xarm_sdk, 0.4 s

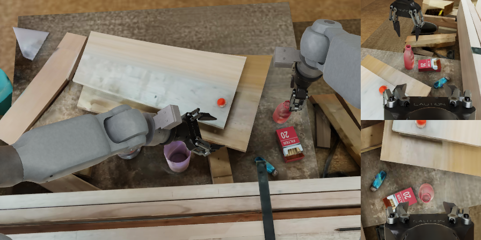R 574 -310 164, 0 -1 -100, 98 -20 0, 72. L 476 -97 196, 14 -75 -64, -98 -18 0, 76. Camera 111 25 1297, 35 -2 -94, -6 -100 0
right.set_servo_cartesian([573.7, -309.6, 164.2, 179.8, 0.3, 78.4])
right.set_gripper_position(603)
left.set_servo_cartesian([476.5, -96.6, 196.0, 179.8, -50.1, -79.2])
left.set_gripper_position(636)

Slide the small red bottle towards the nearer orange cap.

right.set_servo_cartesian([575.6, -308.7, 149.0, 179.7, 0.1, 78.3])
right.set_gripper_position(604)
left.set_servo_cartesian([476.8, -96.3, 196.1, 179.7, -50.0, -79.2])
left.set_gripper_position(630)
